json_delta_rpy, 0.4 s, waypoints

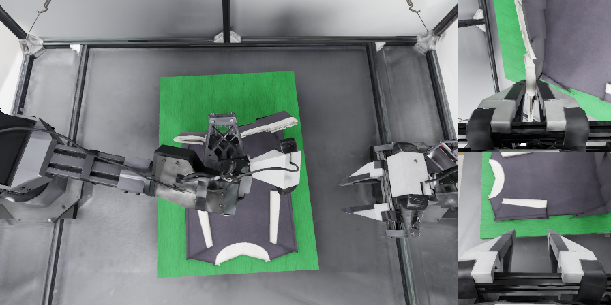R -69 -222 236, 1 69 -72, 100 -1 0, 42. L 37 5 230, 60 6 -80, -80 -4 -60, 12. Camera -156 -7 799, 29 0 -96, 0 -100 0

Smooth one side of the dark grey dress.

{"right": {"rotation": {"roll": 0.1, "pitch": 0.0, "yaw": 0.0}}, "left": {"position": {"x": -44.4, "y": -2.7, "z": -46.8}, "rotation": {"roll": 0.7, "pitch": -8.8, "yaw": 0.1}, "grip": 0.00}}
